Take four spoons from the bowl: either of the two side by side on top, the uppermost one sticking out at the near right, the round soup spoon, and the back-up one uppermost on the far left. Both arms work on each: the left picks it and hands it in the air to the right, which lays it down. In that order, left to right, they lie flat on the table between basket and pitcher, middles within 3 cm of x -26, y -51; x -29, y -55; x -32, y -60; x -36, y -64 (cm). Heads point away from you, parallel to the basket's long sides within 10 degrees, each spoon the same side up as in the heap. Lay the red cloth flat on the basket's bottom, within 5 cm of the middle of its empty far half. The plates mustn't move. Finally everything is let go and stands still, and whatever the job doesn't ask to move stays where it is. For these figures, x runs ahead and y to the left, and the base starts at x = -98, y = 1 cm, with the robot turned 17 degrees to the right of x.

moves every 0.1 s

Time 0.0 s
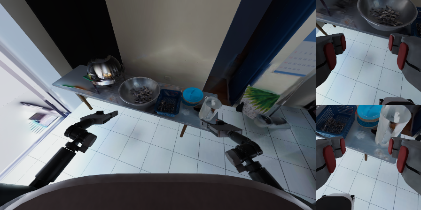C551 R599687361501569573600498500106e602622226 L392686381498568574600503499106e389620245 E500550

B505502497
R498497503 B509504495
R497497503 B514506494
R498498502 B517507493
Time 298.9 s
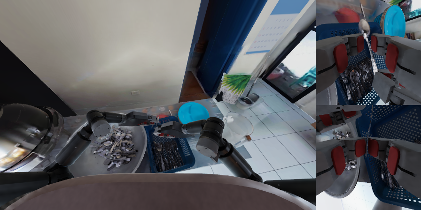C550 R498671326451582529585553493006e579618255 L493671349562570535576436491025e404617262 E500550

L490491494499500501505
L493494496499500501505
R504500499 L493495496500501501540
R508500498501500501500 L490495494500501501540
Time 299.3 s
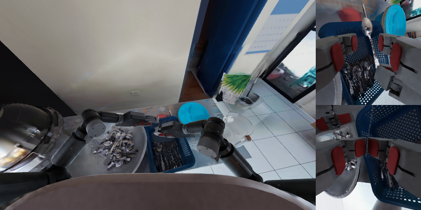C550 R499671326451582530584553493006e580619255 L490669347562571533577437492063e402617261 E500550

R509500497 L489495493499500501540
R510501496501499500500 L488495493499500501539
R509501497 L488496493500500502520
R509501496501500501500 L488496492
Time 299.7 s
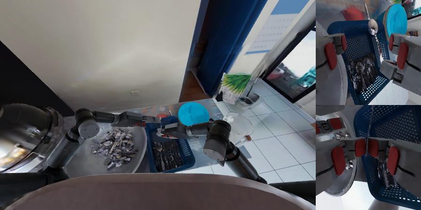C550 R503671325450581531584554494006e583620252 L485666344560573533579439492106e399618261 E500550

R509500496 L490495492499501501500
R507501497 L492497495
R506501498e497502490 L492498495499500502500
R508501497501500500500e497503487 L489498493
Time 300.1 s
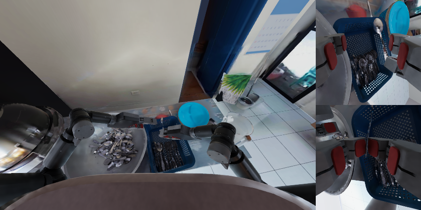C550 R506672323450581531584554495006e585622249 L481665341559575531580440492106e397618261 E500550

R508500496 L489497493500501502500
R509501496501500501500 L488498492499501502500
R509500497 L489498493499500502500
R509501496 L489498493500500502500
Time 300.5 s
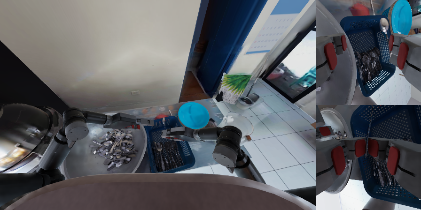C551 R509672322449580532583555496006e587623245 L477665338557576530581442492106e395618260 E500550

R509500497501499500500e498502488 L488498492500501502500
R507501497e496502487 L490498493499501502500
R506500497501500501500 L490498495e502500500
R508500497 L489499494499500502500e502500498
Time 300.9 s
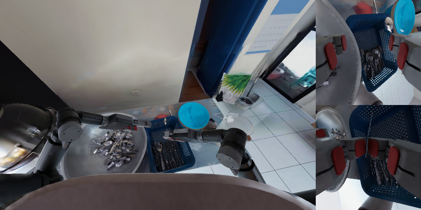C551 R513672321448579533583556497006e587624241 L471664335555579529583445492106e394618260 E500550

R509502495 L488500493
R508501496501500501500 L488499495499501502500
R509501496 L488499494499501503500
R509502496e499500491 L488499494
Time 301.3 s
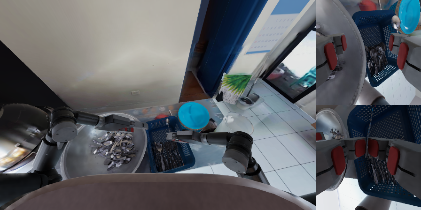C551 R516673320448578534583556498006e590625238 L467665332553581527585447492106e393618260 E500550

R508501496501499500500e498500491 L488500493500500502500
R506500496 L489500494
R507501496 L490500495499501502500
R508501496500499501500 L488501495e501499500
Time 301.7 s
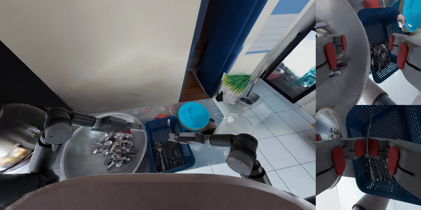C551 R520673318447577534582557499006e591625234 L461665329550582526586450491106e390618259 E500550

R508501496 L487501496499500502500e501500498
R509501496501499500500 L488501495
R509501496 L487501495499501502500
R508501496501499501500 L487501495
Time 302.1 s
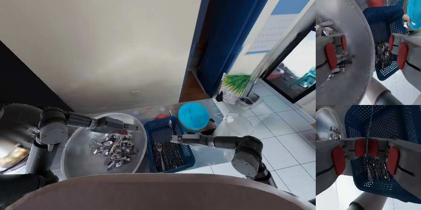C551 R523674316445577534582558501006e594625231 L456666327548584525587452491106e389618258 E500550

R508500495 L487500495500500502500
R508501495 L488501494499500502500
R507501495500499500500 L489500495499501502500e502494496
R508501495 L488501496499501502500e502494495
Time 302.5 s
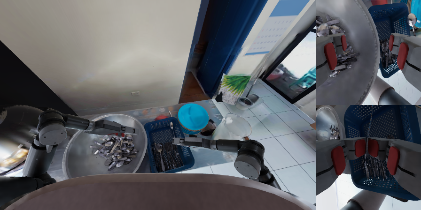C551 R530681316445576534581558503006e602628229 L456673327547585524588454490106e392622258 E500550

R509501495501499500500 L488501495499500502500
R508501495 L487501495
R508501495500498500500 L488501495499501502500
R508501495 L486501495
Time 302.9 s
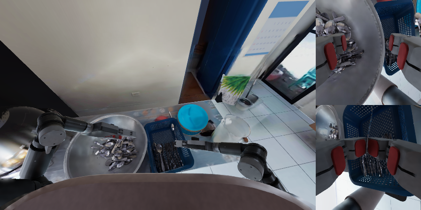C551 R529684313443576533581558505006e602627224 L446676323544587522590457492106e386621253 E500550

R509502496501499500500 L486500495500500502500
R507501495 L488501496499500502500e502496496
R508501495500499500500 L489501496499501502500e503496497
R508501495500498501500e521492497 L489500496499500502500
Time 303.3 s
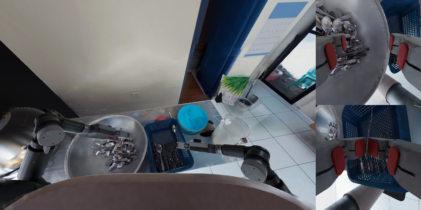C550 R537684313442575532580559507006e612623223 L444676323541589521591460491106e389619253 E500550

R509502495e528491498 L487501495
R509502494501499500500 L487501495500501502500
R509502494 L487502495499501503500
R509502494501498499500e527489500 L487502495
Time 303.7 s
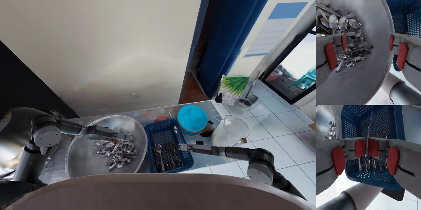C550 R540686312441574533580560509006e621621222 L440677321539590520592462491106e388619252 E500550

R507501494 L487500495499500502500
R509503494500498500500 L488501495e504501499
R508502495 L489501496500501502500e505502498
R508502495501499500500e525487503 L489501496
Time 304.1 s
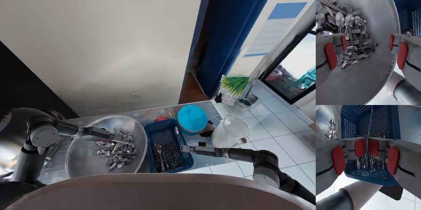C550 R538686310440573533579560511006e627616222 L429679319537591519593465490106e382619252 E500550

R508501495e527485503 L487501495499500502500
R510504492500498499500 L487502495
R508502494 L488501496499501502500
R508502495500498500500 L486501495e502500500
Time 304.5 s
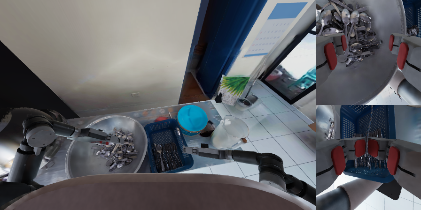C550 R541687307439573532579560513006e636611223 L423680317534592517594467489106e380618251 E500550

R509502494 L486501495499500502500e504501498
R508502496501499500500e507493495 L490501496
R507502495501499501500 L490501496500501502500
R508502494500498501500 L487501496500501503500
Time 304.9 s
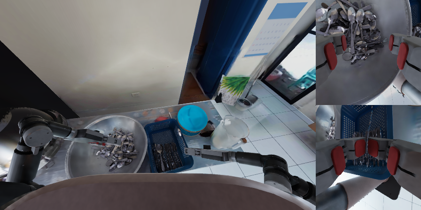C550 R543687306438572532578561515006e640608222 L419680316532593516595469489106e380619250 E500550

R509502494 L487502495
R509502495501499500500 L487502495499500502500e503501499
R508502495 L487501495e505501501
R508502494500498500500 L488500496499501502500
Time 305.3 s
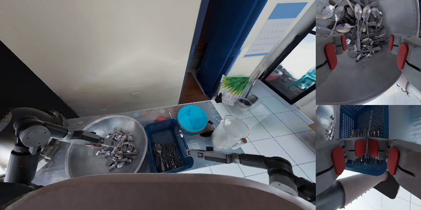C550 R547688304437571531577561517006e644604221 L413681313529594515595472489106e380619249 E500550

R508502495e516484507 L487501495
R508502496 L488501496499500502500
R507502494501498500500 L489501496
R506501495 L490501497500501501500e506501500
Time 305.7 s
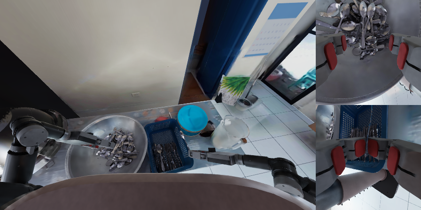C550 R550689302436570530576561520006e650598223 L408682311527595514596475488106e378618249 E500550

R507502496 L491501497500501502500e508502500
R505501497e510487508 L494500498
R504501497500499500500e511486510 L493501497
R505502495 L493500498499500501500
